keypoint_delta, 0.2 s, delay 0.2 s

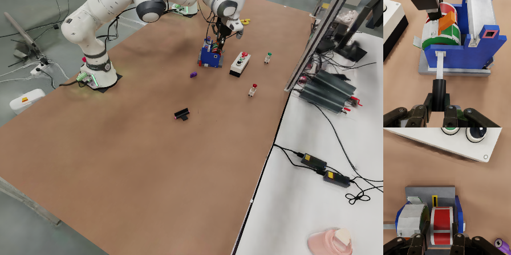R 218 749 1174, -14 99 3, -17 1 -99, 34. L 235 775 1330, -11 85 -51, -98 -2 17, 20. Camera 863, 5 80 60, 100 -6 0

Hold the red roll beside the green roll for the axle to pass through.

R506502498482499467493498535 L498497484519500497480499503
